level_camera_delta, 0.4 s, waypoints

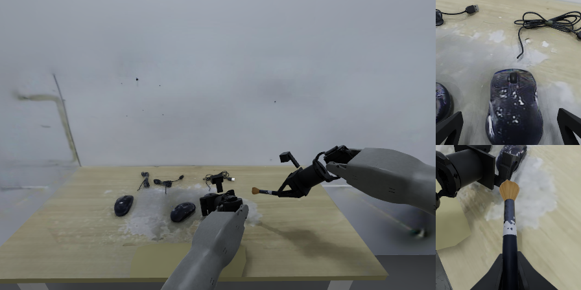R 211 459 564, -62 74 25, 55 19 81, 13. L -11 581 663, -30 53 80, 94 0 35, 89. Base. Camera 624, 0 45 89, 100 -1 0

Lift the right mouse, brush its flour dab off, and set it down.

R500500500500500500487 L498512503502501500501 B500500500
